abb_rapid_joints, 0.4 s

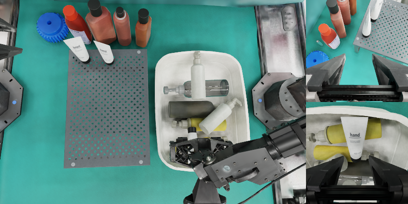R joints 28 9 18 -9 72 -58, -134 -154 102, 22 -6 -97, 0 100 -7, 45. L joints 22 -58 46 -2 55 0, 80 263 280, 26 -67 -69, -93 -38 2, 46. Camera -127 -8 691, 18 -5 -98, 0 -100 5
T_ROB_R: MoveAbsJ [28.4,9.1,17.8,-9.2,72.4,-58.2], vmax, fine, tool0;
T_ROB_R: g_MoveTo 45.1;
T_ROB_L: MoveAbsJ [22.4,-57.9,46.3,-1.8,55.3,0.1], vmax, fine, tool0;
T_ROB_L: g_MoveTo 46.0;

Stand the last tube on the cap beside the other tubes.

T_ROB_R: MoveAbsJ [28.7,8.1,18.5,-9.2,72.8,-58.6], vmax, fine, tool0;
T_ROB_R: g_MoveTo 45.4;
T_ROB_L: MoveAbsJ [21.9,-58.1,47.1,-1.3,53.6,1.0], vmax, fine, tool0;
T_ROB_L: g_MoveTo 46.5;
